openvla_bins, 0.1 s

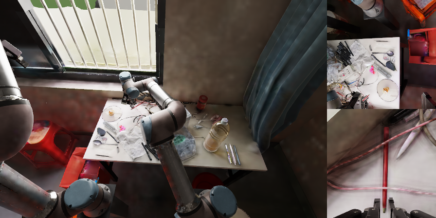R -262 -24 1185, -3 64 77, 68 58 -45, 14. L -601 -166 598, 31 58 75, -95 16 27, 88. Camera 938, 3 -64 -77

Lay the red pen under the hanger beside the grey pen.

128 129 129 128 128 128 41 128 128 128 128 128 128 255
